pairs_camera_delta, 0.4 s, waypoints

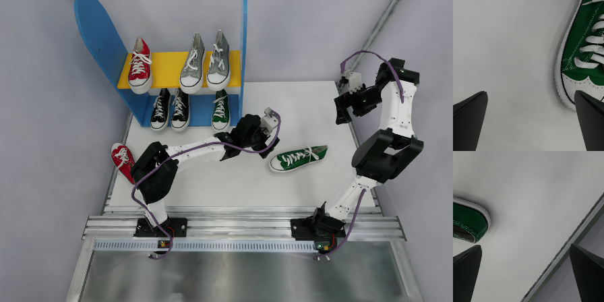R 478 -141 819, -20 7 98, 87 -45 22, 85. L 160 -43 836, 74 -19 65, 54 74 -40, 85. Camera 859, -3 -47 -88

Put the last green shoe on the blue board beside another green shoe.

R: rotation rx=+0.0 ry=-0.1 rz=-0.1 grip=+1 | L: position x=+155 y=+18 z=-12 rotation rx=-0.2 ry=+6.0 rz=+15.9 grip=+1
